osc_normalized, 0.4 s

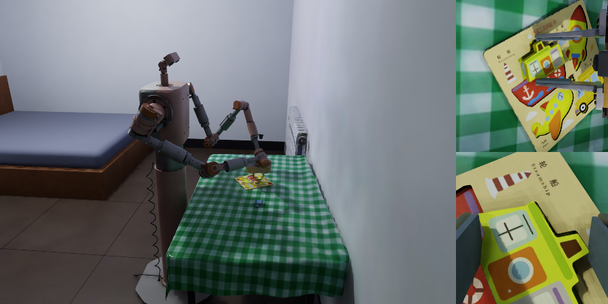R 502 126 26, 1 67 -74, 100 2 2, 49. L 492 225 155, 30 -49 -82, -1 -86 51, 78. Camera 513 -1776 863, -10 93 -34, 99 10 0

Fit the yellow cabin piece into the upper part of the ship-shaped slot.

[-0.009, 0.016, -0.011, 0.000, 0.000, 0.000, -0.13, 0.000, 0.000, 0.000, 0.000, 0.000, 0.000, -1.00]
